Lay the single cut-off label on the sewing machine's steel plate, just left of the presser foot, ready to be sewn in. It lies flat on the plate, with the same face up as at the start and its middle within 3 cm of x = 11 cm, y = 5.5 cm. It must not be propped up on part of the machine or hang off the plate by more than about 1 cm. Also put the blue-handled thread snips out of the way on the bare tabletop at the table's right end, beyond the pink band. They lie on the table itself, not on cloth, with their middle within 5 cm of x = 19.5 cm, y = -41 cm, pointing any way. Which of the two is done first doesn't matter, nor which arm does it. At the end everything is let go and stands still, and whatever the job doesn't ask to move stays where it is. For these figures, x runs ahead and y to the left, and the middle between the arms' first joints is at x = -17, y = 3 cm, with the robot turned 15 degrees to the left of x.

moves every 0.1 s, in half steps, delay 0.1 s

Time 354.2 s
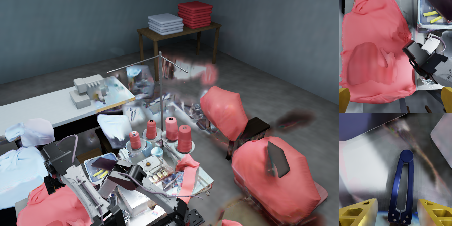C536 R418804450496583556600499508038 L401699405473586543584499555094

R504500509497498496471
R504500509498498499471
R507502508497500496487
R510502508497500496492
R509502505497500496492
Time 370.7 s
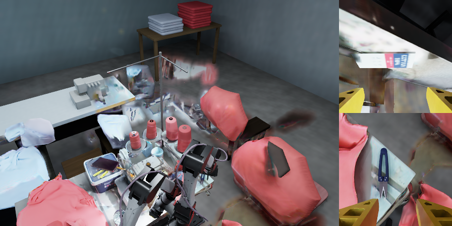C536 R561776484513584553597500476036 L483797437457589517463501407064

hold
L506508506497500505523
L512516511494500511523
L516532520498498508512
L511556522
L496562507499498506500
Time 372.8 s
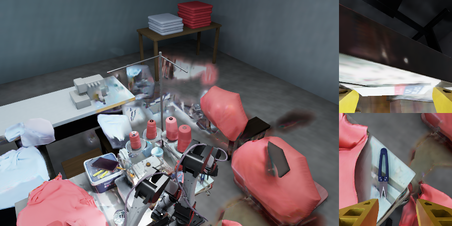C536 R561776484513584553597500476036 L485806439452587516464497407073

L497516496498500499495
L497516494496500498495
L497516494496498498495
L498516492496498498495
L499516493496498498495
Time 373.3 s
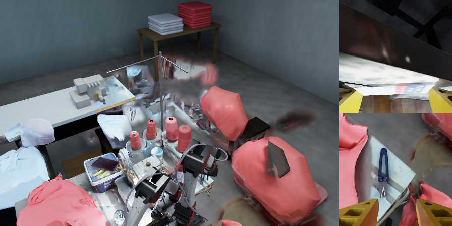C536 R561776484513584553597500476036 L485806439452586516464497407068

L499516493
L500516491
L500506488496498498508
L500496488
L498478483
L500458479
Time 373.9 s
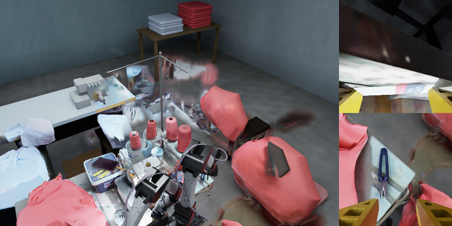C536 R561776484513584553597500476036 L485806439452586516464497407068

L501446478
L501432478
L510440490504500493500
L514448499507502492500
L512460500505502496500
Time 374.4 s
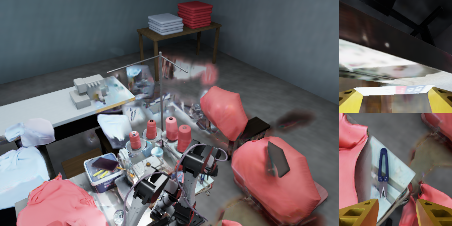C536 R561776484513584553597500476036 L484802436452587513465495406068

L508466498
L507466499
L507466499
L508468502505500496500
L507478504
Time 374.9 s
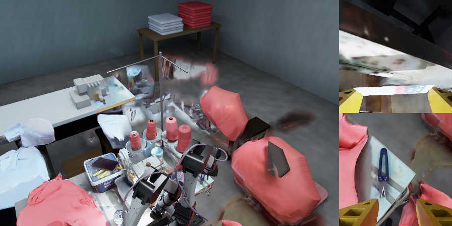C536 R561776484513584553597500476036 L484799436453587514465496407068

L502490501
L497498496
L497500496
hold
hold
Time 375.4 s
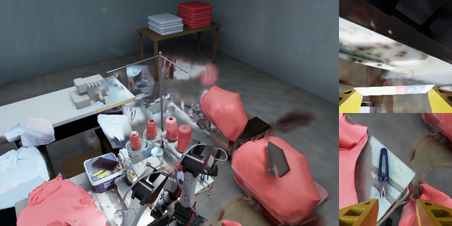C536 R561776484513584553597500476036 L485797436453587515465497406068

hold
L490490490501504498500
L479480480499506497500
L466468470501508494500
L463462468502510492500
L458464468502510492500
L460470473501508494500
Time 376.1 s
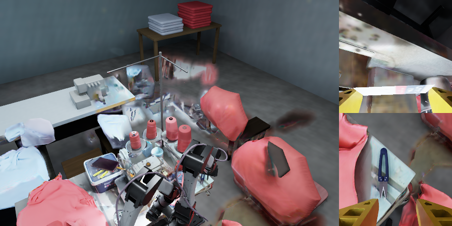C536 R561776484513584553597500476036 L479790428457588518461500408068

L460476478501506494500
L460478478501504494500
L458476477502502492500
L456474476504500493500
L453472477506496489500
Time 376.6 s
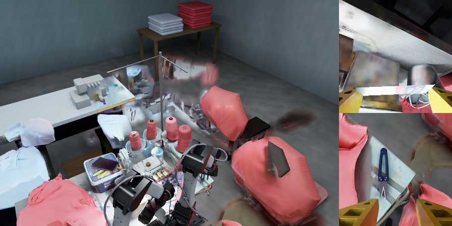C536 R561776484513584553597500476036 L471784421462590521459504409068

L453472477507492488500
L442466473510482482500
L437462470513474475500
L429458472520450463500
L426458478524430452500
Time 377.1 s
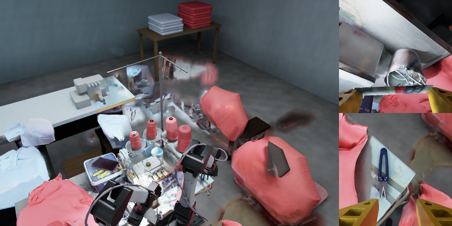C536 R561776484513584553597500476036 L459774415471592525475518405068

L433468489522408444500
L445478497519398440500
L463492500512396440500
L473498503509398441500
L479496509507394442500
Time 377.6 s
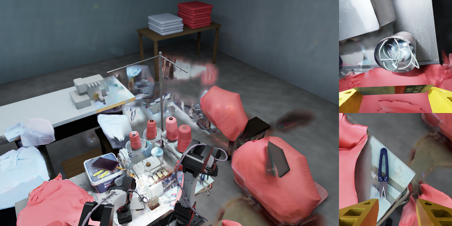C536 R561776484513584553597500476036 L446768413487596526544529415068

L481490517507390442500
L485486528508382440500
L486484538506376439500
L487490536500370438500
L487494536493368437500
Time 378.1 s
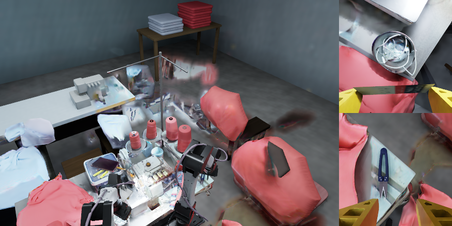C536 R561776484513584553597500476036 L441767414503597524598502479068

L491496538490366440500
L491496538487364440500
L492498539482362442500
L492498539477362442500
L493502542474362443500
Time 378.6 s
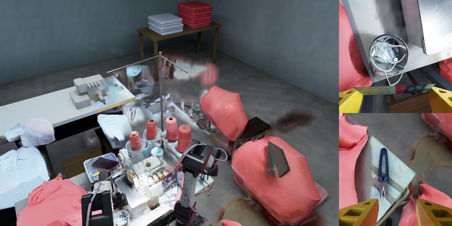C536 R561776484513584553597500476036 L440767418515596522582475552068

L495502543472362443500
L497506546465362442500
L501508548461364442500
L516516559456366442500
L529522568453368440500
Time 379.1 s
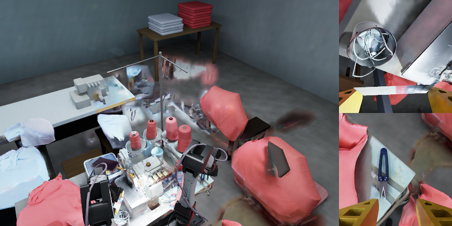C536 R561776484513584553597500476036 L442768425529593520507477597068

L551534578462396449500
L571544587473424458500
L572548573481452469500
L559552555484466475500
L534546537488478484500
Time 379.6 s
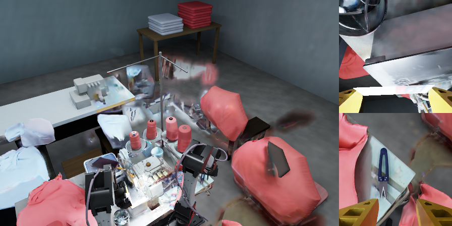C536 R561776484513584553597500476036 L454777438541588521458498591068

L520540527492486489500
L507528520495490493500
L503522515496494495500
L503518511
L503516511
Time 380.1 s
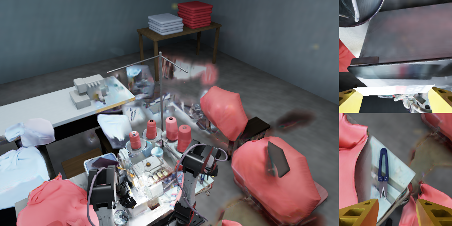C536 R561776484513584553597500476036 L456779440543588522454501589068

L503516511
L500516512
L501512510
L501504510
L501500507
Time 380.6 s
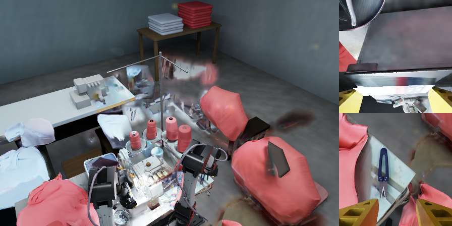C536 R561776484513584553597500476036 L456781441543588521453502588068

L500500504
hold
hold
hold
hold
L500500500500500500521
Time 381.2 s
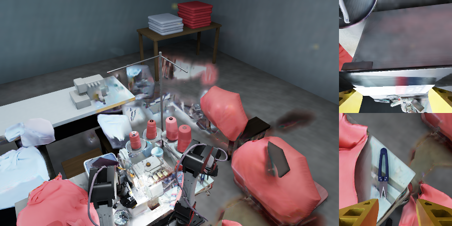C536 R561776484513584553597500476036 L456781441543588521453502588068

L500500500500500500521
L500500500500500500511
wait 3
L496484498
L493468496
L471442482
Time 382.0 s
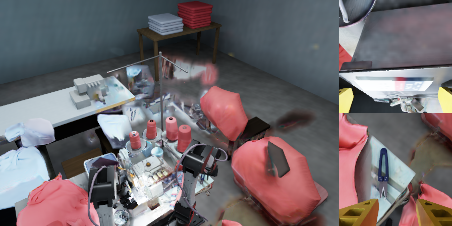C536 R561776484513584553597500476036 L456780441544588520453503588088

L447420471
L416402461512502502500
L399400456516502504500
L410418456518506505500
L427432462518508505500
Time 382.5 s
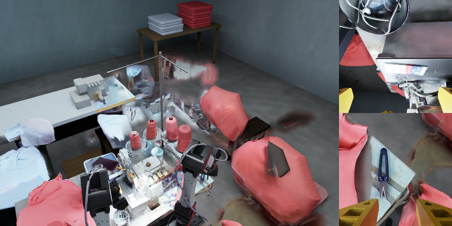C536 R561776484513584553597500476036 L443766430545588518450508586088

L459454480515510506500
L477470492513508505500
L489478499511506504500
L490480497507504504500
L490482497507502504500
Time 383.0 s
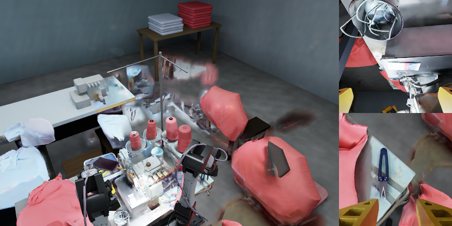C536 R561776484513584553597500476036 L438763428545587519454504589088

L490482497507500504500
L492484498
L495492497
hold
hold
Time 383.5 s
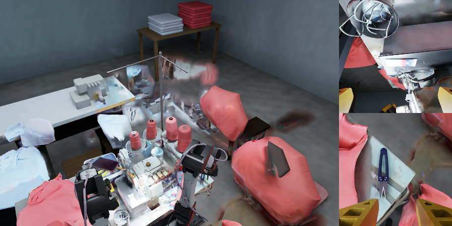C536 R561776484513584553597500476036 L437760428544587522454500589088

hold
hold
hold
hold
hold
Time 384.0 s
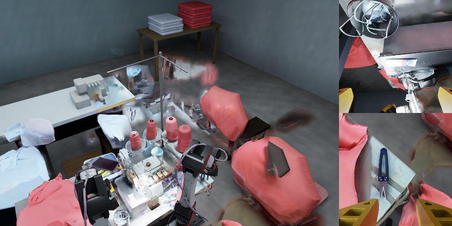C536 R561776484513584553597500476036 L437760428544587522454500589088

hold
hold
hold
hold
hold
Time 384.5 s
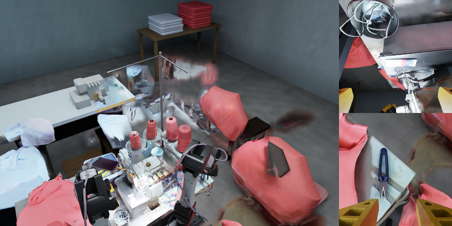C536 R561776484513584553597500476036 L437760428544587522454500589088

hold
hold
hold
hold
hold
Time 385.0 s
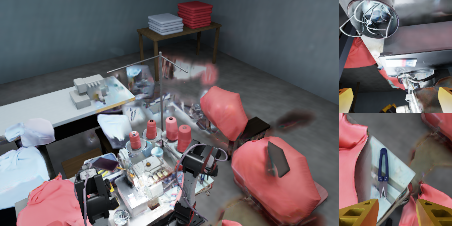C536 R561776484513584553597500476036 L437760428544587522454500589088

done
